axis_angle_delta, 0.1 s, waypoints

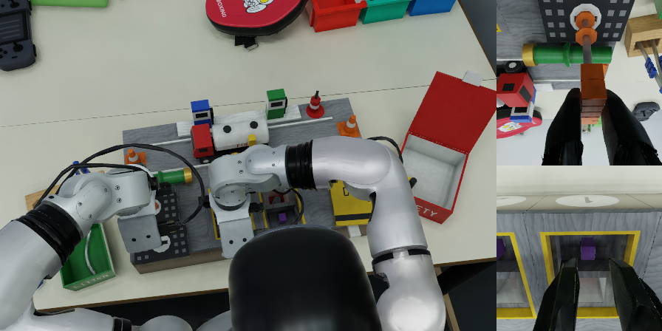R 241 41 90, 0 1 -100, -3 100 1, 23. L 285 175 185, 47 3 -88, -5 100 1, 13. Camera -55 55 849, 46 -7 -88, -14 -99 0

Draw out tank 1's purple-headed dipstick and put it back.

right position: 0.0 -0.3 -1.1; rotation: -0.64 -0.37 0.67 0.4; gripper: 2.3
left position: -0.1 -0.2 -0.1; rotation: -0.39 0.90 0.20 1.0; gripper: 0.0
